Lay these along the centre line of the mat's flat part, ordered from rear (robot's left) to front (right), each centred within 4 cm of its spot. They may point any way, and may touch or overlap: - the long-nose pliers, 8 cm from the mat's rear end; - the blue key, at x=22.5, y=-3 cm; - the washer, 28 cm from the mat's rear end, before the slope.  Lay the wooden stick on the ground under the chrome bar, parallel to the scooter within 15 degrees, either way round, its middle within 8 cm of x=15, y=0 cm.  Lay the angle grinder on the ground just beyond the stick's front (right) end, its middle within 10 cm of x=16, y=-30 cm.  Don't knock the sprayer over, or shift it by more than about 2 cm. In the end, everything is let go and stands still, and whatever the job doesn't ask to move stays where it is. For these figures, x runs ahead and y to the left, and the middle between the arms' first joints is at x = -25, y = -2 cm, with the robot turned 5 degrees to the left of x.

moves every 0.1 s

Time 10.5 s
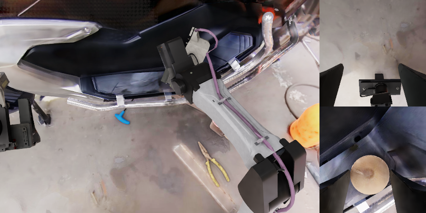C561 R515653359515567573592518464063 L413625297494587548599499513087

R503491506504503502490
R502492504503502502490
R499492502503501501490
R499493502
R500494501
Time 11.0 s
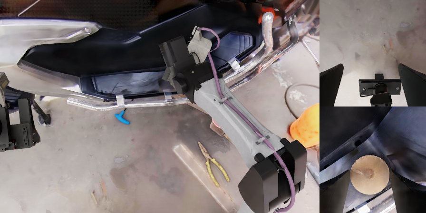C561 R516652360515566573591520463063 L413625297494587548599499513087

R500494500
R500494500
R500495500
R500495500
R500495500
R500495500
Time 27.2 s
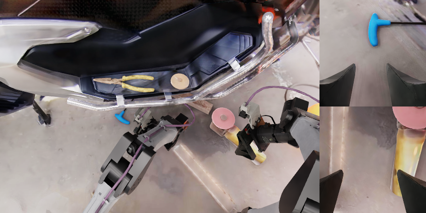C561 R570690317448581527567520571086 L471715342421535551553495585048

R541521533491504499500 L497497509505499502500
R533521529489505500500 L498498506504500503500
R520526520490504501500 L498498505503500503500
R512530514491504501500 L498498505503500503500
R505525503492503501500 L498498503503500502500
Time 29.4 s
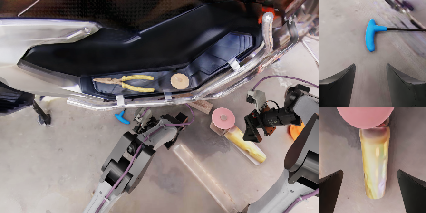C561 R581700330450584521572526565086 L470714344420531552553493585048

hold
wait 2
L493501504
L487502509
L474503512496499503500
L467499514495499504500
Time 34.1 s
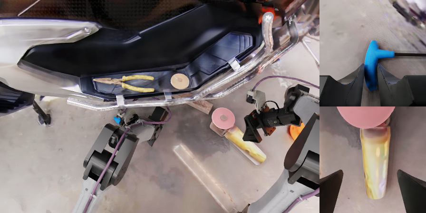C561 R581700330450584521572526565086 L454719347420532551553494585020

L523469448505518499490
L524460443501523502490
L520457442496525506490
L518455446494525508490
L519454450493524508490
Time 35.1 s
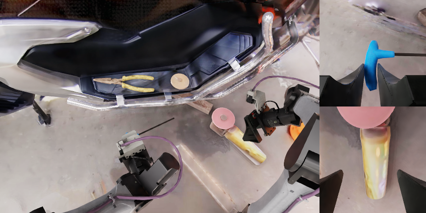C561 R581700330450584521572526565086 L471675309460530586590495544020

L527436484497513503490
L528429497498510502490
L526427505498508502490
L520432521497506503490
L515437533496505504490
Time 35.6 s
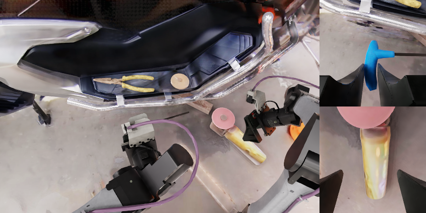C561 R581700330450584521572526565086 L479645310468531589594499534020

L507449548495504507490
L502464558493502510490
L501485561490503513490
L502496562489503513490
L502507556490503511490
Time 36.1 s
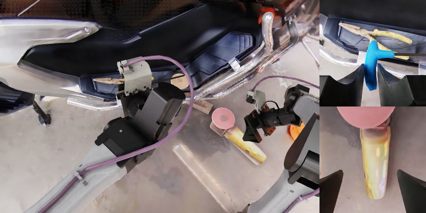C561 R581700330450584521572526565086 L475628332463533587593507537020

L503514552491503509490
L506523540493503506490
L508528532495504504490
L510528521496504503490
L508529513496503503490
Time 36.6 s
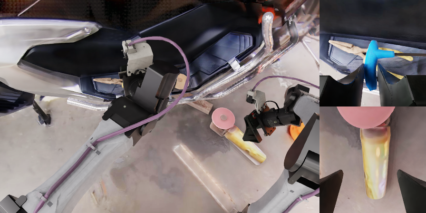C561 R581700330450584521572526565086 L474631344462534586593511536020

L507532508495502503490
L506534507495502503490
L506529507495502503490
L505525506495502503490
L505521506496501503490
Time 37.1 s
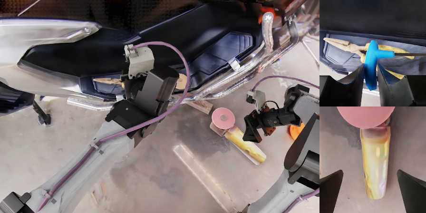C561 R581700330450584521572526565086 L474635344463534586593512535020

L505521506496501503490
L505520507496501502490
L505520507496501502490
L505517506496501502490
L503510504
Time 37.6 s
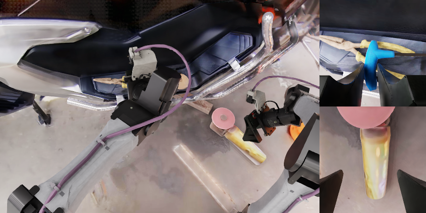C561 R581700330450584521572526565086 L475640345463536585593515534020

L502502502
hold
hold
hold
hold
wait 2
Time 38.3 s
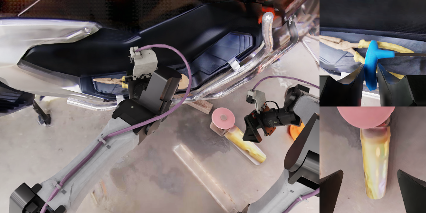C561 R581700330450584521572526565086 L476640346463537585593515534020

hold
L500499500500500500517
L500499500500500500517
L500499500500500500515
hold
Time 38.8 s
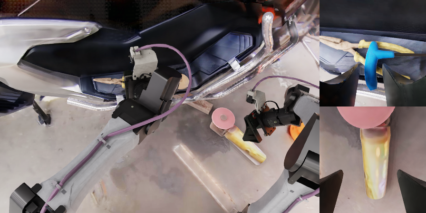C561 R581700330450584521572526565086 L476640346463537585593515534036

hold
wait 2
L500488500
L499477501
R499505501 L495471491
R499510501500499500500 L489472480501501498500
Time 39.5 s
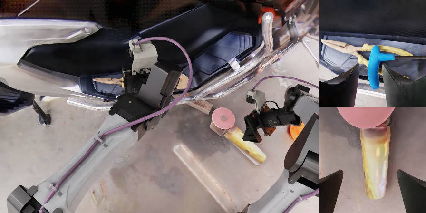C561 R581700330450584521572526565086 L475635345462538584593517533036

R498519502 L474476467499503496500
R498525502499498501500 L461471459499504493500
R494528502 L449473456498505491500
R490528504 L445482458497506491500
R486526505 L448494460495507493500
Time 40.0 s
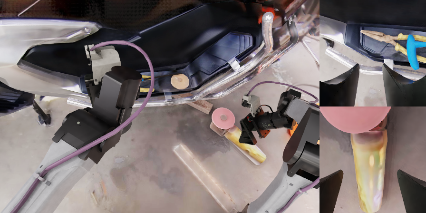C561 R580711332450584521571526566086 L456626330468543584595511531036

R483526506 L453500461493509494500
R483523504 L459501464493510495500
R484521503 L463501466493510495500
R488515502 L471500469495510495500
R491511502 L476501472496510496500
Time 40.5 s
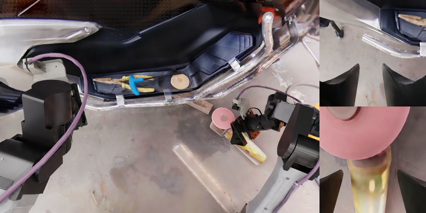C561 R575719333450584520570526566086 L437624317475551582596506526036

R494506501 L489503481497509497500
R496504501 L499505488498507498500
R497503501 L505507493498506499500
R497502501 L504507494498504500500
R497502501 L502506494
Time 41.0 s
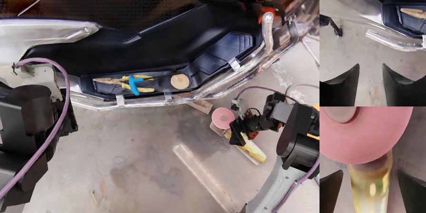C561 R574720333449584520571527566086 L435624314480553582598505520036

R498502501 L501505494
R498501500 L501503495
R498501500 L500500496
L500500498
hold
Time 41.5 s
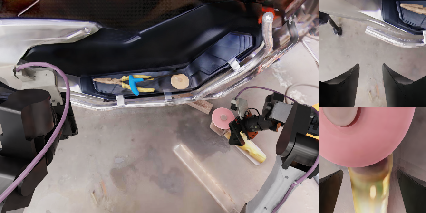C561 R574720334449584520570527566086 L435625313481554582598505519036

hold
hold
hold
R500500500500500500460
R500500500500500499460
R500500500500500499460
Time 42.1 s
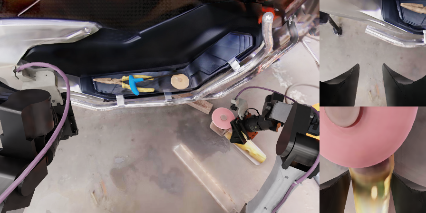C561 R573720333449584520570528566060 L435625313481554582598505519036

R501500500500500499460
R501500500501500499460
R501500500501500499460
R501494500
R501488500
R501475500
R501462501
R502450503
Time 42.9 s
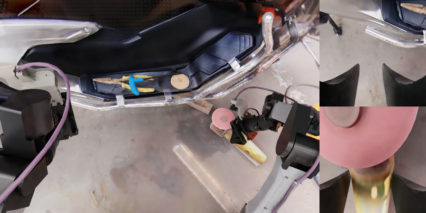C561 R573720331449585516570530565060 L435625313481554582598505519036

R503437505503500499490
R505433518509501499490
R507429533516501498490
R508433541520501498490
R506438540521501499490
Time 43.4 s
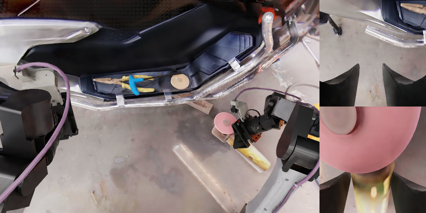C561 R574715325451587506570535562060 L435625313481554582598505519036

R502443535519501501490
R500447531517501502490
R500448531517501502490
R500448531517501502490
R501451532517501502490
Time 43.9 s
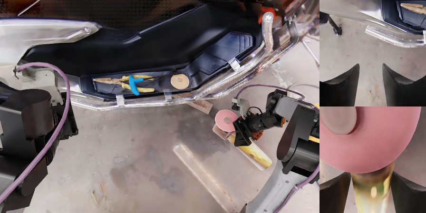C561 R574711327451587509570533563060 L435625313481554582598505519036

R500457529516501502490
R499467522513501502490
R497478511508501502490
R498490504504501501490
R499497501
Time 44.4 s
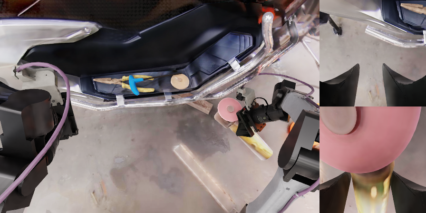C561 R574702334450584520570526566060 L435625313481554582598505519036

hold
hold
R500503500500511499490
R499505501499522499490
R498508498496531499490
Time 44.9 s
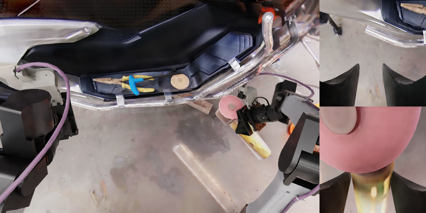C561 R575701336454584529578522558060 L435625313481554582598505519036

R496511492493535501490
R495514489491538501490
R495516490491539501490
R497515493491539501490
R500513496492540500490
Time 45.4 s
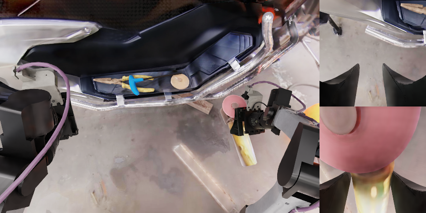C561 R573705335469586541595526517060 L435625313481554582598505519036

R503512497493541499490
R505512498494541498490
R506513498495542497490
R508513499495542497490
R510513499495543496490
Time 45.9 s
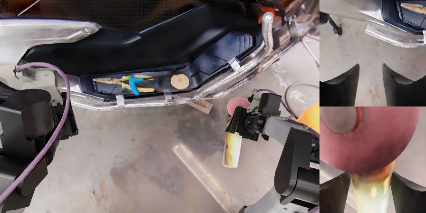C561 R571709333487589544592528471060 L435625313481554582598505519036

R513513500495543495490
R515512501496544494490
R517512502497544493490
R519513501497544493490
R520514500497545492490
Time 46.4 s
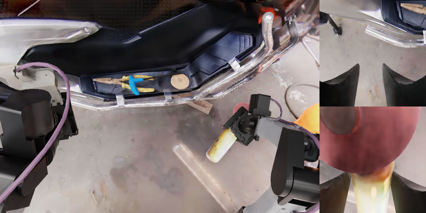C561 R569711333504592540568527432060 L435625313481554582598505519036

R521520499497538491490
R522526497496531490490
R522532495495521490490
R522537493495514489490
R521538491494510488490
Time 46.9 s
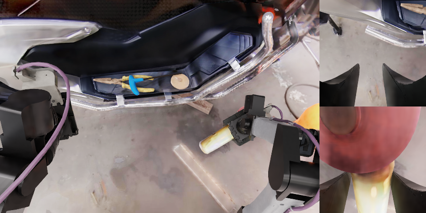C561 R570714335512592538547529417060 L435625313481554582598505519036

R520537490494508488490
R520532490494506487490
R520526490494506487490
R520522489494505487490
R520521490494505487490
R520521490494505487490
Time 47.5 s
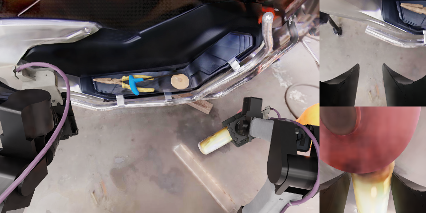C561 R570718335512592537546528416060 L435625313481554582598505519036

R520521490494505487490
R520520489495505488490
R520516489495505489490
R521511489495506490490
R521511489495506490490
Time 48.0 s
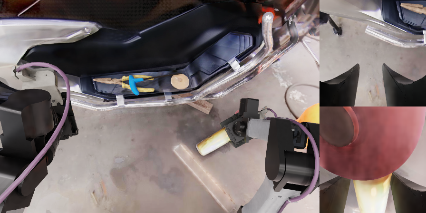C561 R569720335513592537548527416060 L435625313481554582598505519036

R510507495497503495527
R500502500500500500527
R501503500500500500523
R502508489495501498500
R503493483495500496500
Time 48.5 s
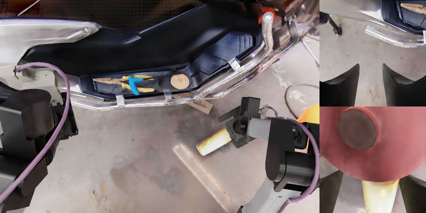C561 R568718338511590541547532418087 L435625313481554582598505519036

R502477477495499495500
R508460476496491487500
R514454478498484481500
R521467481497476475500
R526480486496470472500
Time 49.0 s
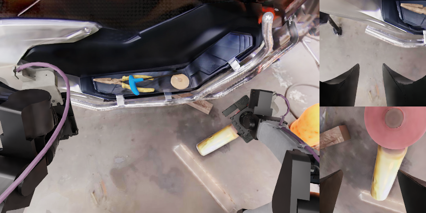C561 R568695338512583554564535431087 L435625313481554582598505519036

R528492493496467472500
R527497500498465474500
R524503508501464477492
R519508513503463479492
R512516516504462483490
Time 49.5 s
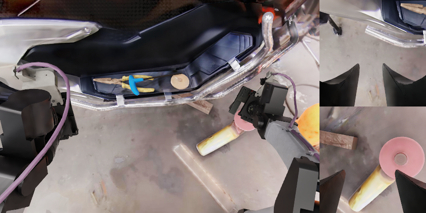C561 R574684348503568573593525473078 L435625313481554582598505519036

R507527518502461485494
R500538518501461488491
R495542519503461489494
R490543518505462490491
R486546517505462491494
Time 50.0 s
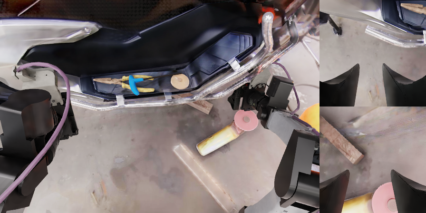C561 R570686363471554579595513527064 L435625313481554582598505519036

R480551513504461492494
R477554511504461492500
R474556505503463492500
R471558499501465492500
R472558494500470492500
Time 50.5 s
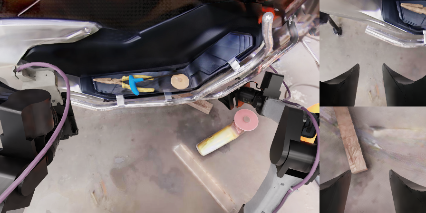C561 R560695370438547563572502569060 L435625313481554582598505519036

R473557492500474492500
R479554490499479493500
R485553488498484494500
R492547487496490495500
R496543485494495496500
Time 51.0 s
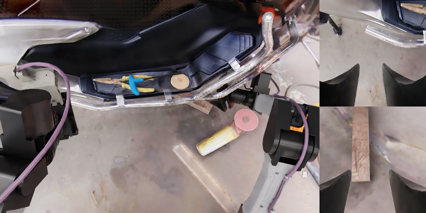C561 R552701371426545551553491584060 L435625313481554582598505519036

R499540485492498497500
R500540485490500497500
R500540485489501497500
R501541485489501497500
R501536486490502497500
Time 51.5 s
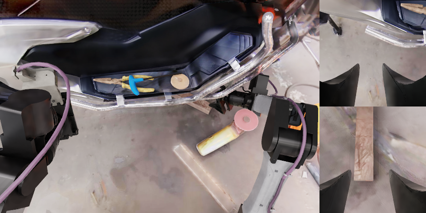C561 R552706370426547548551493586060 L435625313481554582598505519036

R502525490493502497500
R502514493495501498500
R500509493496501499500
R500506496
R499503497
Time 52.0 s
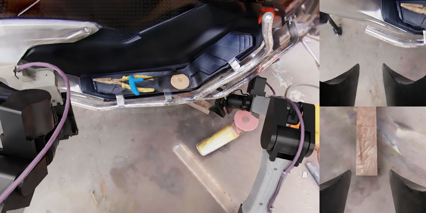C561 R552710368428551547552495585060 L435625313481554582598505519036

R499502497
R499501498
hold
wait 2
R497503501
R495506502501499501500
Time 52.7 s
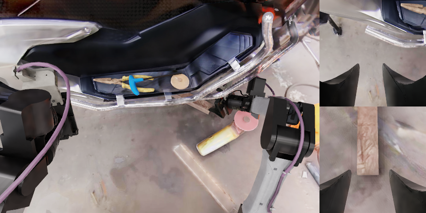C561 R552711368428551547552495585060 L435625313481554582598505519036

R492512503
R490516502
R489516502
R489515503
R491514504
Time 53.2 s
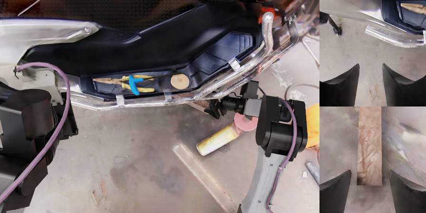C561 R548717369427550546551494586060 L435625313481554582598505519036

R492515504
R495511505
R497508505
R499502505
R501499506
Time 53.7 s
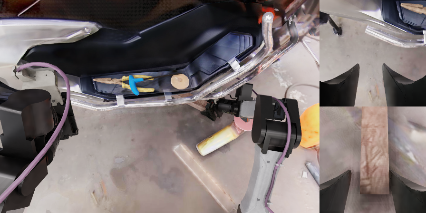C561 R545721369427551545551497586060 L435625313481554582598505519036

R502497506
R502497506
R502497506
R502497506
R502497506
R502497506
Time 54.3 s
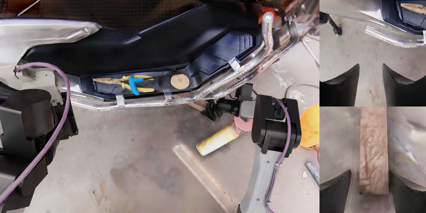C561 R545721369427551546551497586060 L435625313482554582598505519036

R501497505
R501498503
hold
hold
hold
R500500501500499500460
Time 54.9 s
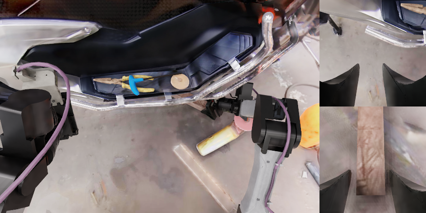C561 R546721371427550546552496586051 L435625313481554582598505519036

R500500500500499500460
R500500499500499500460
R500500498499499500460
R500500499500499500460
R499500498500499500460
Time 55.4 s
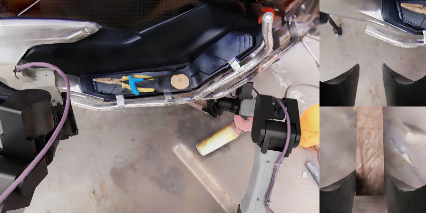C561 R546720371427551546551496586040 L435625313482554582598505519036

hold
R499500498
R494498489502498499490
R489495480503496498490
R481494469504493498490
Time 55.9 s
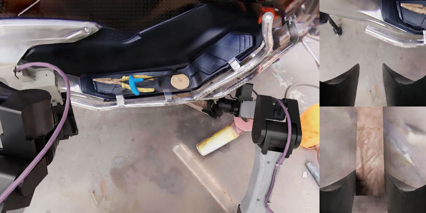C561 R545720368427550546550493587040 L435625313482554582598505519036

R473494463503491498490
R465493466503489498490
R460494469502488499490
R457494473502487500490
R456493475502487500490
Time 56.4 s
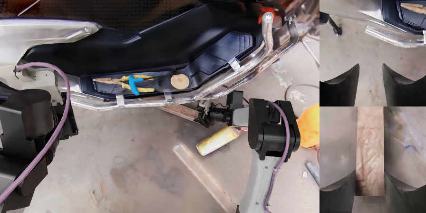C561 R533720357422551537537490592040 L435625313482554582598505519036

R456493474502486500490
R456493473501485501490
R459493470501484501490
R461492468501484501490
R463492465501484501490
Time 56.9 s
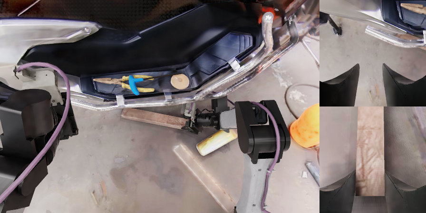C561 R518721347417552521518489598041 L435625313482554582598505519036

R464491464500483502490
R469492465500484502490
R474492468501484503490
R481495473502484503490
R486498477503483503490
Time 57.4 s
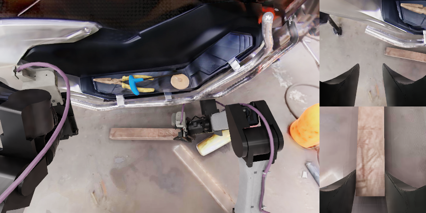C561 R509721334415552503499493600041 L435625313482554582598505519036

R490497487505487502490
R492497496506492503490
R493497499504496503490
R494498499502497502490
R495498498501498502490
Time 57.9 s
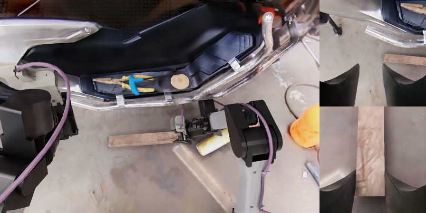C561 R508721332414552498491489599040 L435625313482554582598505519036

R495498499
R495498499
R497498499
R498498500
hold
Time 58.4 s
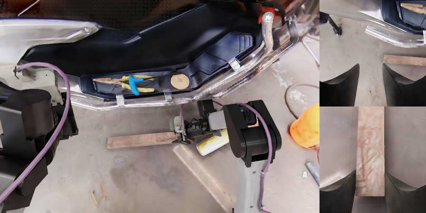C561 R507721332414551497489489599040 L435625313482554582598505519036

hold
hold
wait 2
R499499501500500501534
R500499501500500501534
R500500501500500500529
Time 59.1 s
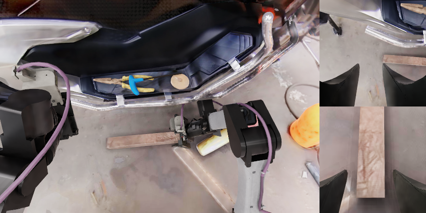C561 R506720331412548496489489599073 L435625313482554582598505519036

R502502501
R503503501
R503504501
R503504501
R504494495503502498500
R504484488506503499500
